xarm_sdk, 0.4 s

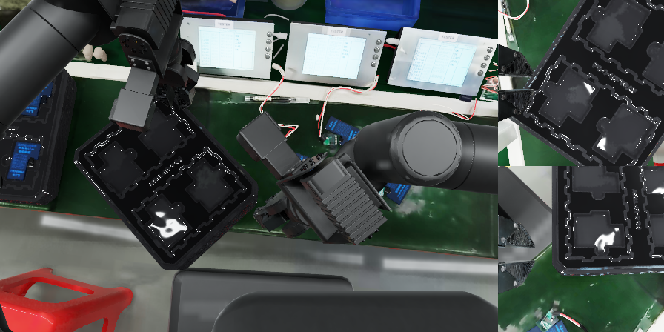R 242 27 170, 4 28 -96, 72 -68 -17, 17. L 416 204 174, -5 3 -100, 16 99 2, 17. Camera 148 54 844, 23 2 -97, 8 -100 0
right.set_servo_cartesian([242.1, 26.6, 170.5, -170.2, -13.1, 44.4])
right.set_gripper_position(131)
left.set_servo_cartesian([415.6, 204.0, 173.9, 178.7, -3.2, 170.7])
left.set_gripper_position(132)

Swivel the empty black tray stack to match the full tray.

right.set_servo_cartesian([236.5, 34.6, 169.0, -169.9, -12.3, 45.3])
right.set_gripper_position(127)
left.set_servo_cartesian([442.0, 204.4, 174.0, 170.2, -3.8, 154.3])
left.set_gripper_position(129)
